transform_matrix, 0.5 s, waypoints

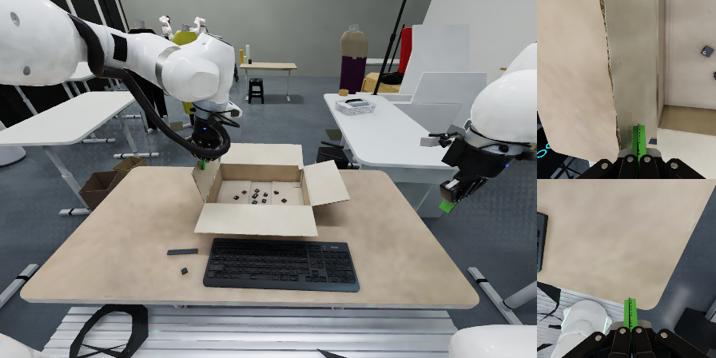R 314 -474 214, 0 0 -100, 34 -94 0, 0. L 489 178 209, 1 26 -96, -2 -96 -26, 0. Camera -53 -23 574, 79 -1 -61, 0 -100 2
right matrix: 0.939 0.344 0.003 0.314 0.344 -0.939 0.001 -0.474 0.003 0.000 -1.000 0.214; gripper: 0.000
left matrix: 1.000 -0.015 0.010 0.489 -0.017 -0.965 0.263 0.178 0.006 -0.263 -0.965 0.209; gripper: 0.000

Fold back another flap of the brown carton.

right matrix: 0.939 0.345 0.003 0.314 0.345 -0.939 0.002 -0.474 0.003 -0.001 -1.000 0.214
left matrix: 1.000 -0.014 0.007 0.490 -0.015 -0.982 0.188 0.243 0.005 -0.188 -0.982 0.179
